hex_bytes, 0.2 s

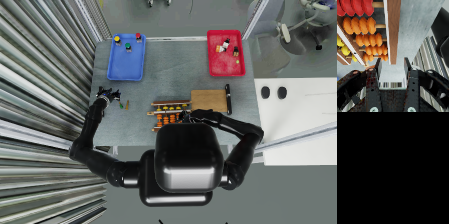R 35 1133 265, -55 83 -3, 5 -1 -100, 45. L -360 1138 496, 13 69 71, -98 -3 22, 46. Camera 1247, -1 96 30, 100 2 0

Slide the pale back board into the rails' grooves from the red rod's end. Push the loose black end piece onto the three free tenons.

8008008008008008007B68FB9D175A7038856B77B5
